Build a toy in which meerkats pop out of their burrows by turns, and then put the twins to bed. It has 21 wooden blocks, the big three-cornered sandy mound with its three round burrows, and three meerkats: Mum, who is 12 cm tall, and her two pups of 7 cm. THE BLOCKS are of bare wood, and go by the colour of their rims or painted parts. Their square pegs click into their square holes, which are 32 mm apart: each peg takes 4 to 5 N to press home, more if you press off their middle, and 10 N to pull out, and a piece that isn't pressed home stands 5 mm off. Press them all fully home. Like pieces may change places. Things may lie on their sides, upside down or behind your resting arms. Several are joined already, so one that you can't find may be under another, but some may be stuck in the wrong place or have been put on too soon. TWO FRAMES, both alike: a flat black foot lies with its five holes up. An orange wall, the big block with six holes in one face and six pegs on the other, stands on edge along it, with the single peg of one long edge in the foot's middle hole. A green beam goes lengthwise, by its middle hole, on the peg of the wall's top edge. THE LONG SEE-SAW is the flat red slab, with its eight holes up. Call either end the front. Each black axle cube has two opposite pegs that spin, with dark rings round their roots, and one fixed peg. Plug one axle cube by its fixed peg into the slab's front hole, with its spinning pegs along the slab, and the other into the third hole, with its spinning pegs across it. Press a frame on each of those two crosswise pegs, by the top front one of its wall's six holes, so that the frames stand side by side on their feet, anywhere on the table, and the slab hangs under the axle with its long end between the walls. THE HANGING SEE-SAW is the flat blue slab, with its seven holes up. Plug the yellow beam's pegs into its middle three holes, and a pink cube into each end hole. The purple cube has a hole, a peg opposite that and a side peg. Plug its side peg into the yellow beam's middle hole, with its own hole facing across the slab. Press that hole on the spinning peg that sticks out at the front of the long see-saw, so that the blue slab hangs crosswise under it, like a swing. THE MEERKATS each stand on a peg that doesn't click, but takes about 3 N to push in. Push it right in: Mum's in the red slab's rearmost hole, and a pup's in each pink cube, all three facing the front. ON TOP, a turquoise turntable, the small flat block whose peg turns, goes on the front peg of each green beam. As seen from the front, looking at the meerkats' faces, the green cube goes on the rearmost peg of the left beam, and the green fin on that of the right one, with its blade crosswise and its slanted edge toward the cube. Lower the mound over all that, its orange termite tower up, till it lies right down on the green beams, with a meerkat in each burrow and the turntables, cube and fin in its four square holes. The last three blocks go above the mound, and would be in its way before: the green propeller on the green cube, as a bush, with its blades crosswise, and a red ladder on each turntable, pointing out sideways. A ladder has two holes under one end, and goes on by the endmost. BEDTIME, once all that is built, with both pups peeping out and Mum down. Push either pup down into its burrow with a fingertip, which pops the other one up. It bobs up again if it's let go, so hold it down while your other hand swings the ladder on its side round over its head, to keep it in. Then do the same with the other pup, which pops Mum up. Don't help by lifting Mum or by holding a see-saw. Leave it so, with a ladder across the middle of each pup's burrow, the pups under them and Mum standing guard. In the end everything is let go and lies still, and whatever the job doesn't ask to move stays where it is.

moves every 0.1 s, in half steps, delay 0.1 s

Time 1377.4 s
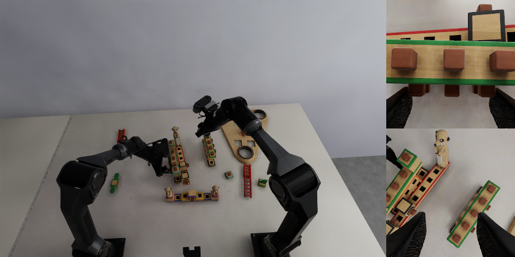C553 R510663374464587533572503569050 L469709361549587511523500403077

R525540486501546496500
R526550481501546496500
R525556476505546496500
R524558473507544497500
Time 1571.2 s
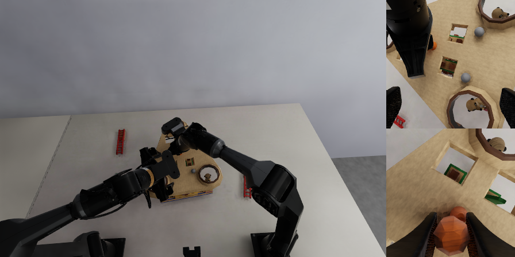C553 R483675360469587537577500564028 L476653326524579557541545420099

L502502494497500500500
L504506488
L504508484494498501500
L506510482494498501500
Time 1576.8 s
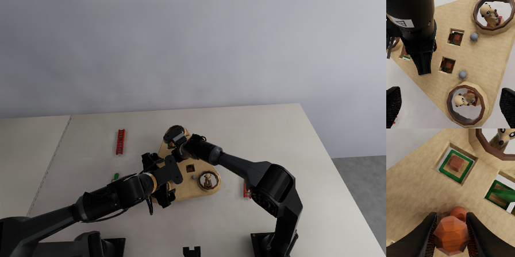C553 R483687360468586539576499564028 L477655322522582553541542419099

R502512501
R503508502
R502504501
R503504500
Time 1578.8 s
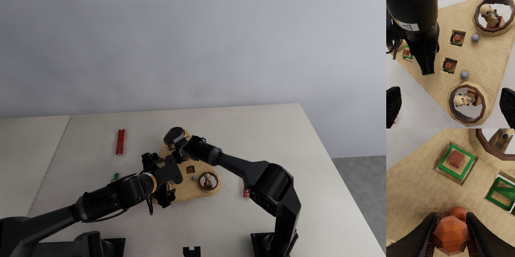C553 R483689360468587539577499564028 L477655322522582553541542419099

R500512500
R500510500
R501510498
R500508500
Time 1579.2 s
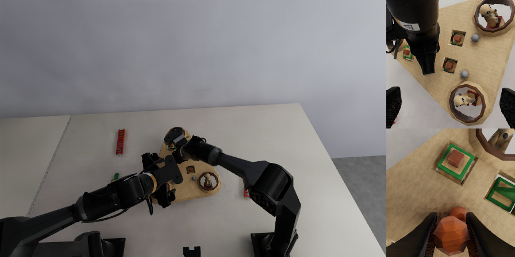C553 R483690360468587539577499564028 L477655322522582553541542419099

R500506500
hold
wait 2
R501506498
R501510498
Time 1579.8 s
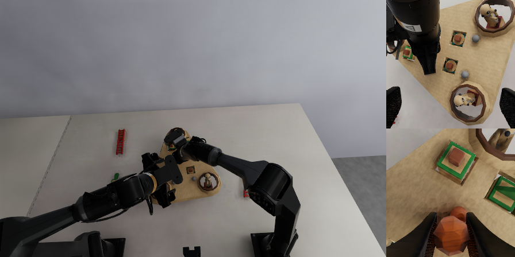C553 R483691360468587539577499564028 L477655322522582553541542419099

R501512498501500498490
R501514498
R501510498
R501506498
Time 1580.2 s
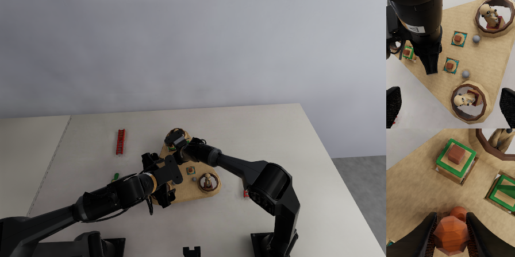C553 R483692360468587539576499564028 L477655322522582553541542419099

R501506498
R501506498
R503506500
R503504500
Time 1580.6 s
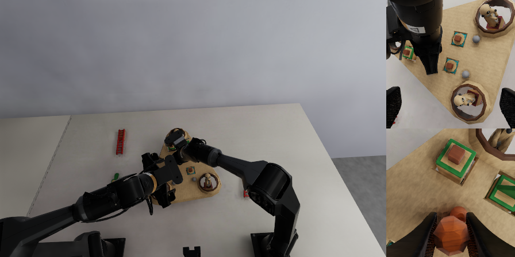C553 R483692360468586539577499564028 L477655322522582553541542419099

R501504498
R501504498
R501504498
R503504500
R503506500
R503504500
R501504498
R501506498498500499518
R501504498498500499518
R501504498498500499514
R504506498
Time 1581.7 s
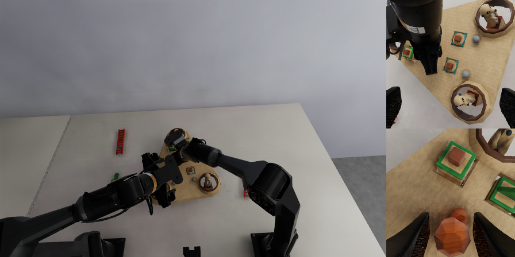C553 R483692360468586540577499564044 L477655322522582553541542419099

R505506496
R504506495
R504508495
R504508495
R505508496
R505508496
R505508496
R505508496
R505508496
R504508495
R504508495
R504506495
R505506496
R504506495
R504506495
R505506496
R509496491
R511488488
R516474482
R522462476
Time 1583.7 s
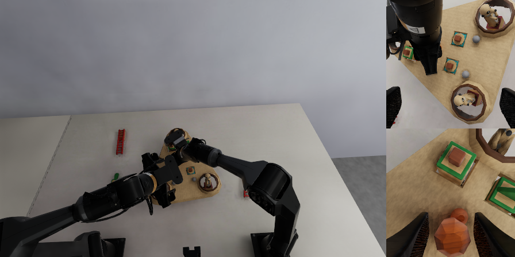C553 R483692360468586540577499564044 L477655322522582553541542419099

R525454476 L489510522504494498489
R528452478497502498500 L478520544507486497489
R529456484497504498500 L464530560508480496477
R529458491 L454534568510478497481
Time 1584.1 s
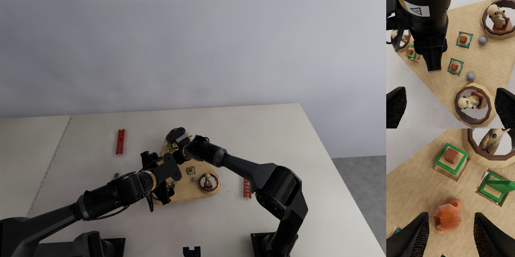C553 R486685358469586540577499563044 L475656326521581555545542421084

R527458497500506500500 L451536571510478497491
R536448504499508502500 L447536568508478496480
R545440510500512503500 L443538562508478496481
R551434515500512503500 L440538560507478497491
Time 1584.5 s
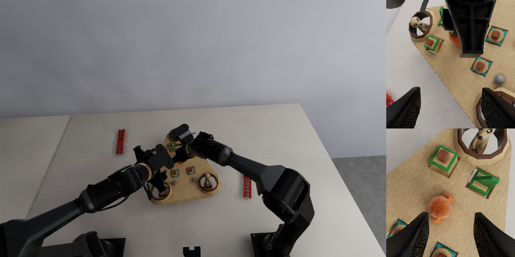C553 R490678358469586541579499561044 L467661337516577561556544430056

R539450508499508502500 L458528541506484499500
R541450508499510502500 L454530536506486499500
R550446506499510502500 L446534538505484496500
R557436509499512504500 L432540543505480496500
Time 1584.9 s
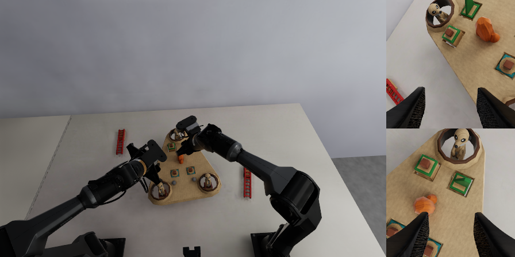C553 R496671360471585544582499557044 L461665343511575565562545436051

R544450504500510503500 L451530531504486498500
R536458501500508503500 L450532525504486498500
R534464497499506502500 L441536524502484497500
R538460498499508502500 L427544526504482495500
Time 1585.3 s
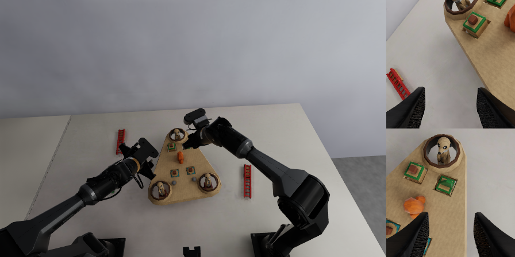C553 R503663363472584547586500551044 L450671350506573568570545445051

R530468497 L447534519502488497500
R516478494 L447536511501488496500
R507488493 L440540508502486494500
R506492492 L427548506500482493500
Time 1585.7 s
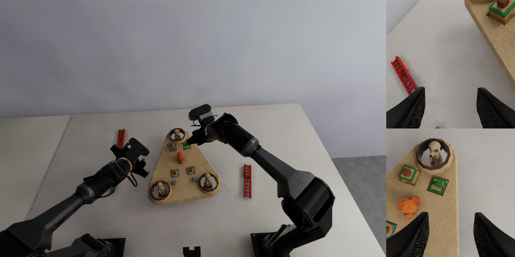C553 R506659363473583548587501549044 L441676353503572569576544452051

R506494492 L446536503501486496500
R505494494 L448538497499488494500
R506494492 L441542492499486492500
R506494492 L429552489498482489500
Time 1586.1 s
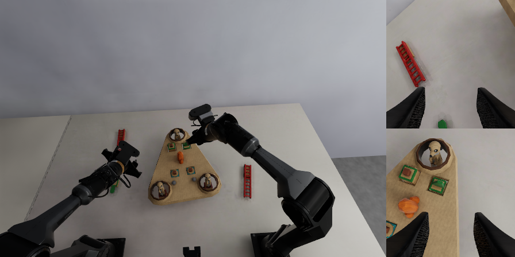C553 R506659363473583548587501549044 L432681354499572570581542458051

R505494494 L451540489499488492500
R505494494 L454540482500488490500
R506494492 L450546474499486487500
R506494492 L440554467497482483500
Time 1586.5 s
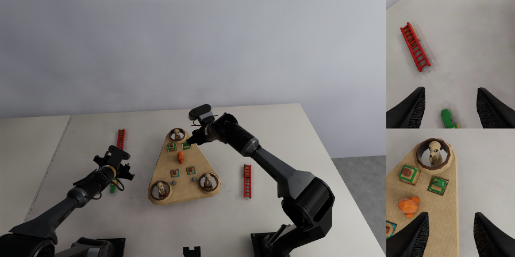C553 R506659363473583548587501549044 L422688353497572570586537465051

R505494494 L458542472498486486500
R505494494 L464540464499486484500
R506494492 L463544456500484480500
R506494492 L462548450499482477500
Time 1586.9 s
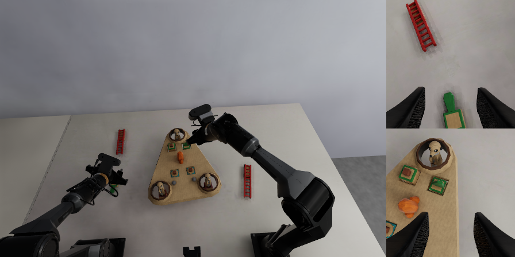C553 R506659363473583548587501549044 L413696347497572569593528475051

R505494494 L471548445500480473500
R505494494 L481544444501480471500
R506494492 L489538450501482474500
R506494492 L496532458501484474500
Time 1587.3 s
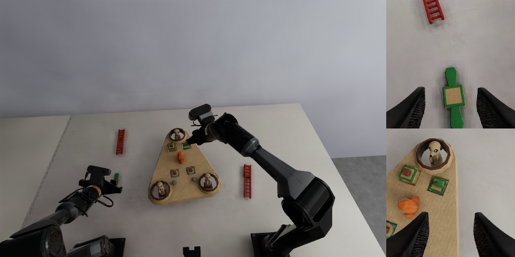C553 R506659363473583548587501549044 L407702340498572569598517486051

R505494494 L503528465502486477500
R505494494 L507524470502488480500
R506494492 L507522473501490481500
R506494492 L506514482501492488500
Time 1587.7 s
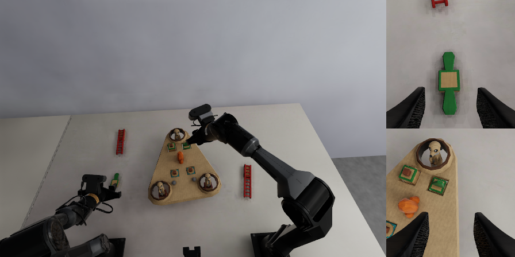C553 R506659363473583548587501549044 L407706334501571571600503496051

R505494494 L506514492500496493500
R505494494 L506516499
R506494492 L505518504
R506494492 L504516505
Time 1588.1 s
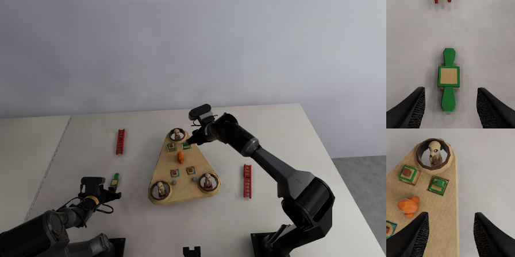C553 R506659363473583548587501549044 L406708334502570571600499499051

R505494494 L504514505
R505494494 L503508502
R506494492 L504504501
R506494492
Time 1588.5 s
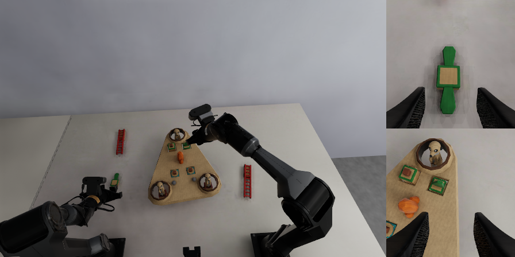C553 R506659363473583548587501549044 L406710334502571571600498499051

R505494494
R505494494
R506494492
R506494492
